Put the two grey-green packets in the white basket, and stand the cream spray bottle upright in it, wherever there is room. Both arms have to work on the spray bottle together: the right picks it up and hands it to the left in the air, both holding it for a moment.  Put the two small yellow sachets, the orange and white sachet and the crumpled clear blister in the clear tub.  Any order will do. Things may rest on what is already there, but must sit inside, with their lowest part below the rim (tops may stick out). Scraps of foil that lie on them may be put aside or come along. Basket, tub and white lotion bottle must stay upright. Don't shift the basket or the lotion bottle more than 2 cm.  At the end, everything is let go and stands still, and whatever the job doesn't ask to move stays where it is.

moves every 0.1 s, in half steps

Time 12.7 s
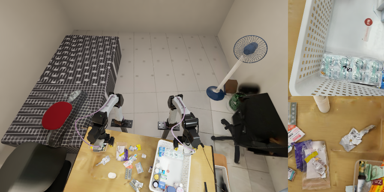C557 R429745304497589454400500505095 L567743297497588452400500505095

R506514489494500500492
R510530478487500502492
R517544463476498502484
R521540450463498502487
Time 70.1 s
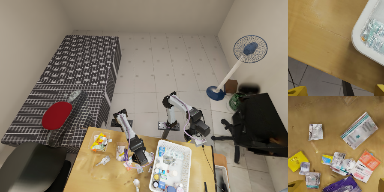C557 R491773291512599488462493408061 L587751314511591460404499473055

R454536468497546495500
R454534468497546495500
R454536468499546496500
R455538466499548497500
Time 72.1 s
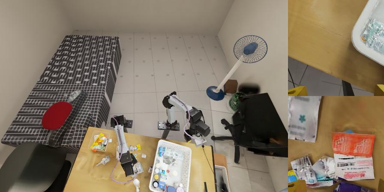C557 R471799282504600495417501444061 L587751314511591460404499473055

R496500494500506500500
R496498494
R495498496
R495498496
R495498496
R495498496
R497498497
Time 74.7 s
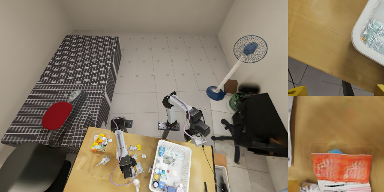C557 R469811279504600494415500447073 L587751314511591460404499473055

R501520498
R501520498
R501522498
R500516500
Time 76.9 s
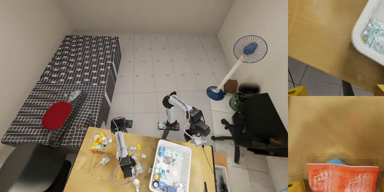C557 R469815279506600493416501446062 L587751314511591460404499473055

R497530509503498503494
R497528509505498504494
R497528509505498504494
R496528511505498504494
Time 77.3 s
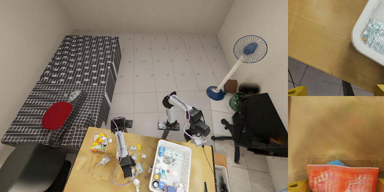C557 R469815279506599492416501446055 L587751314511591460404499473055

R496528511505498504494
R496526511505500504494
R496526511507500504494
R494526511507500504494
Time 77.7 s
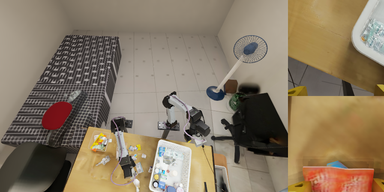C557 R469815278506599492416501446048 L587751314511591460404499473055

R494526513507500504494
R494524513507500504494
R495514509507500504495
R496502505507500504495
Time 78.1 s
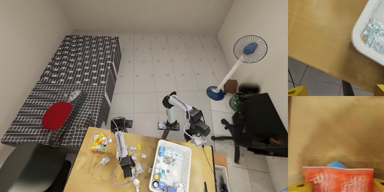C557 R469815278506599492416501446046 L587751314511591460404499473055

R496482505507500504507
R497462503505500504500
R491436508
R489416509
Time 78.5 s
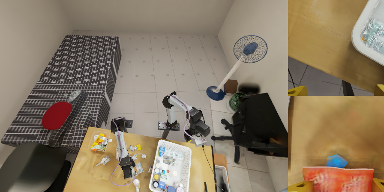C557 R469812279505600495416502446046 L587751314511591460404499473055

R469412523
R452408535
R437420544
R431440555
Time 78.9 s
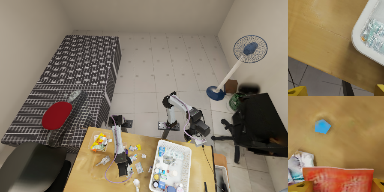C557 R461802283505600494415501447046 L587751314511591460404499473055

R429460561
R432464559501494503500
R433462555497492501500
R435458554496492501500
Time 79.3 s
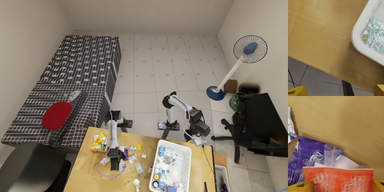C557 R449799291504600495415501448046 L587751314511591460404499473055

R435460556496492501500
R437464557498492499500
R437470557498492499500
R439472557499492497500
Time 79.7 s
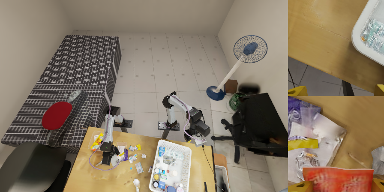C557 R437796299503600495414500448046 L587751314511591460404499473055

R440476558499492497500
R442476559499490497500
R444480559499490497500
R444484559497490497500
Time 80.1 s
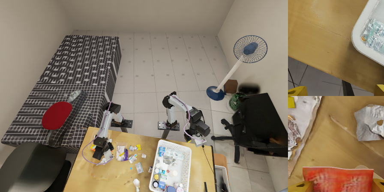C557 R425795307503600495414500449046 L587751314511591460404499473055

R445486557497490497500
R445486556497488497500
R451490551497488497500
R459494545497488495500
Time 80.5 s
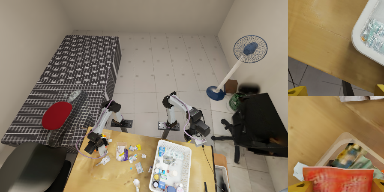C557 R413795316503600495414500449046 L587751314511591460404499473055

R473496537497488495500
R485502527497488497500
R494506519497490497500
R496508513495492496500
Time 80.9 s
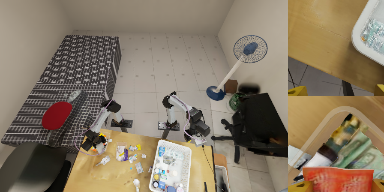C557 R409797320504600497415502447046 L587751314511591460404499473055

R494506506492494497500
R497502501492496497500
R503502499494496498500
R503504497494496498500
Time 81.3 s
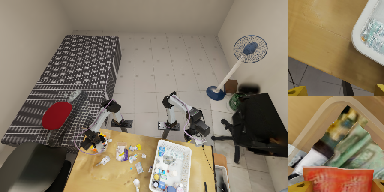C557 R407799322504600496416501446046 L587751314511591460404499473055

R502508501494496498500
R502512501
R503506499
R505500497
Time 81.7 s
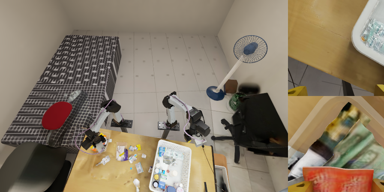C557 R406801322504600495416501445046 L587751314511591460404499473055

R506496496
R507496498
R507496498
R509496499
R509496499
R509496499
R509496499
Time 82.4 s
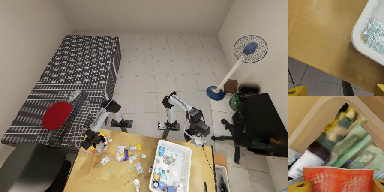C557 R406801322504600495417500445046 L587751314511591460404499473055

R509496499
R506496500
R506496502
R504498501
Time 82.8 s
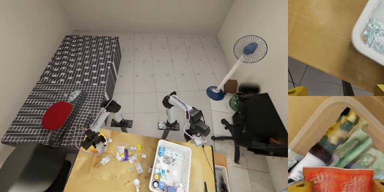C557 R407801322505600494417501445046 L587751314511591460404499473055

R503498503
R503496503
R503496503
R501496503
R501496503
R501496503
R501496503
R502496501
R501496503500502500540
R502494501500500500540
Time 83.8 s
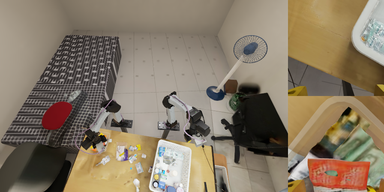C557 R407801322505600494417501444073 L587751314511591460404499473055

R504476501500500500530
R504458501500500500509
R522440499500492500500
R538428494497484501500
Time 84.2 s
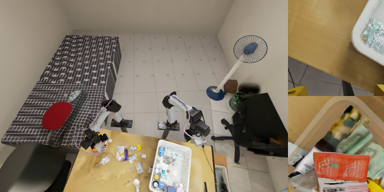C557 R408797322506600494417502444092 L587751314511591460404499473055

R565444496499472502500
R585466497500464500500
R593486500503460499500
R592498503503460499500
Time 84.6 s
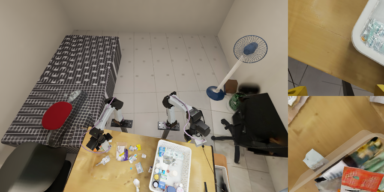C557 R420792320506600494430500429092 L587751314511591460404499473055

R590504503504460499500
R589502500502462501500
R587502498500462500500
R585502499500464500500
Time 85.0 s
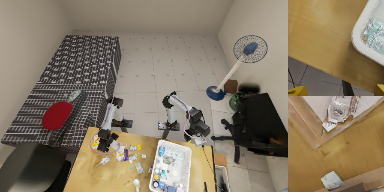C557 R435793319508600497449501414092 L587751314511591460404499473055

R583504496500466500500
R584504495500468500500
R585506493497468501500
R585508493497468501500
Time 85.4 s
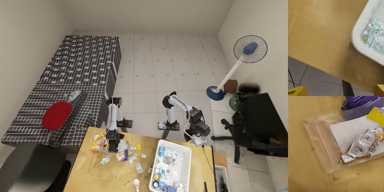C557 R449794319508600499469502405092 L587751314511591460404499473055

R584510490497470501500
R582512489500470500500
R583514486500470500500
R584512482498470499500
